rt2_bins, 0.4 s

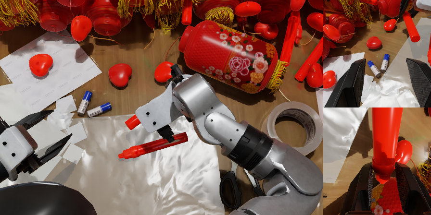R 302 -166 48, 44 7 -90, 80 42 43, 24. L 249 47 122, 53 -77 -36, -85 -47 -24, 46. Camera 42 -97 751, 31 -5 -95, -18 -98 -1

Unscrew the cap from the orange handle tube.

0 128 128 128 128 128 128 255 128 128 128 128 128 128 115
